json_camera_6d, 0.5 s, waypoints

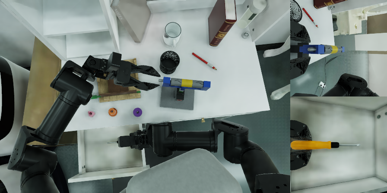R -76 234 1103, -41 22 88, -10 -98 20, 20. L 46 -62 803, 94 16 31, -10 97 -20, 32. Camera 1003, 0 -20 -98
{"right": {"position": [-0.076, 0.234, 1.103], "rotation": [-0.906, 0.004, -0.424, -0.096, -0.976, 0.196], "gripper": 0.020}, "left": {"position": [0.046, -0.062, 0.803], "rotation": [0.336, -0.161, -0.928, -0.100, 0.974, -0.205], "gripper": 0.032}}

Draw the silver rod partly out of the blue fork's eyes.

{"right": {"position": [-0.077, 0.241, 1.125], "rotation": [-0.909, 0.005, -0.418, -0.096, -0.975, 0.198], "gripper": 0.000}, "left": {"position": [0.046, -0.062, 0.803], "rotation": [0.335, -0.161, -0.928, -0.101, 0.974, -0.205], "gripper": 0.032}}
